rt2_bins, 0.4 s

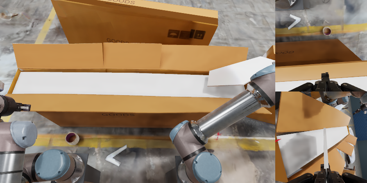R 481 -714 909, 7 86 -50, 18 49 86, 4. L 219 466 883, 39 2 -92, 5 100 4, 1. Camera -89 -29 1567, 51 1 -86, 2 -100 1

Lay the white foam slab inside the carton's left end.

0 128 128 128 128 128 128 255 129 128 118 127 127 131 254
